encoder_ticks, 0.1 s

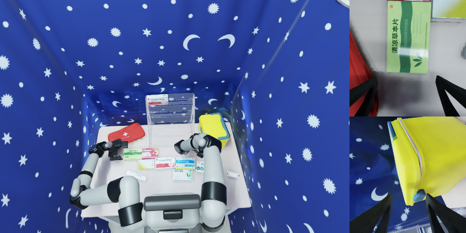R joints -82 2 -125 -72 -53 -22 -87, 475 -207 150, 58 -77 -24, -4 27 -96, 52. L joints -12 62 -18 -93 -5 -2 -71, 435 325 52, 2 -39 -92, -100 -4 -1, 89. Camera -122 0 1321, 55 -3 -84, -5 -100 0
1110,2073,623,1229,1444,1803,1053,52,1914,2756,1841,992,1987,2029,1246,89

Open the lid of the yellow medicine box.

1123,2081,616,1262,1429,1792,1077,53,1912,2700,1834,1041,1942,1992,1240,89
